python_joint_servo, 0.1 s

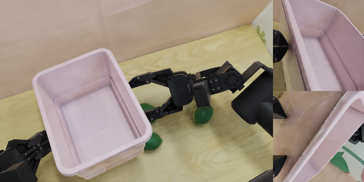R joints 2 -27 13 -106 7 -15 60, 386 -17 160, 21 92 -34, 87 -2 49, 69. L joints 20 25 15 -130 -22 1 -73, 367 190 168, 44 -65 -63, -87 -11 -49, 2. Camera 164 54 825, 33 -13 -93, -38 -93 0
right.servo_j([0.041, -0.476, 0.228, -1.850, 0.128, -0.270, 1.040])
right.gripper.move(0.069)
left.servo_j([0.344, 0.445, 0.254, -2.268, -0.377, 0.016, -1.281])
left.gripper.move(0.002)

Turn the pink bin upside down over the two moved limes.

right.servo_j([0.037, -0.480, 0.221, -1.842, 0.058, -0.279, 1.078])
right.gripper.move(0.068)
left.servo_j([0.304, 0.445, 0.230, -2.263, -0.319, 0.037, -1.324])
